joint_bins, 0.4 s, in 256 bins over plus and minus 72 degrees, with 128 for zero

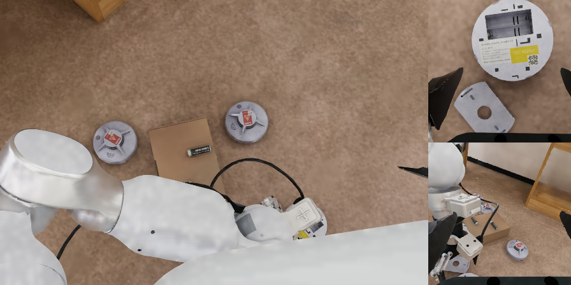R joints -117 49 54 104 31 41 -55, 229 -249 365, 56 81 -18, 82 -52 25, 97. L joints 2 -84 96 -88 -87 26 -34, 241 -145 69, 11 -30 -95, -94 -33 -1, 98. Camera 102 37 1192, 30 -5 -95, -16 -99 0

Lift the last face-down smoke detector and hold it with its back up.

128 128 128 128 128 128 128 255 126 124 134 136 138 128 144 255
